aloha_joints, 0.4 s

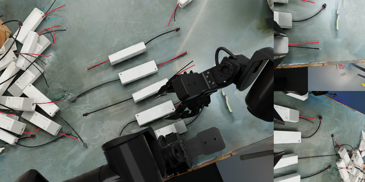R joints -5 -45 35 -117 -3 28 60, 333 -82 67, -2 71 -71, 100 3 0, 47. L joints -34 19 -73 -128 36 89 -7, 214 -92 53, 0 -42 -91, -100 1 0, 31. Camera 221 35 975, 19 -7 -98, -35 -94 0
[-0.589, 0.332, -1.279, -2.226, 0.625, 1.554, -0.115, 0.28, -0.095, -0.788, 0.607, -2.042, -0.044, 0.487, 1.042, 0.44]

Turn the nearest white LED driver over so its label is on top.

[-0.589, 0.338, -1.292, -2.214, 0.616, 1.535, -0.114, 0.00, -0.092, -0.784, 0.613, -2.027, -0.038, 0.470, 1.038, 0.44]
